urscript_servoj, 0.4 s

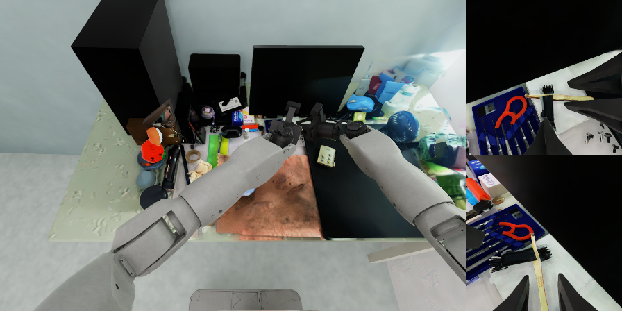R joints -29 -33 38 59 -26 -2 42, 724 -197 18, 52 73 -44, 81 -58 0, 25. L joints 34 9 -58 -72 50 27 -31, 694 -143 52, 76 -30 -58, -37 -93 0, 0. Torso joints -310. Base. Head 0 59. Camera 159 59 724, 52 -1 -85, 0 -100 0
servoj([-0.5049, -0.5712, 0.6560, 1.0372, -0.4608, -0.0348, 0.7335]) # right
rq_move(184) # right
servoj([0.5916, 0.1596, -1.0194, -1.2638, 0.8724, 0.4714, -0.5366]) # left
rq_move(255) # left
set_torso([-0.310])
set_base([0.000, 0.000, 0.0000])
set_head([0.0000, 1.0220])

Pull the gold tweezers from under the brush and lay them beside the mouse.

servoj([-0.5021, -0.5686, 0.6556, 1.0296, -0.4600, -0.0228, 0.7342]) # right
rq_move(214) # right
set_base([0.000, 0.000, -0.0001])
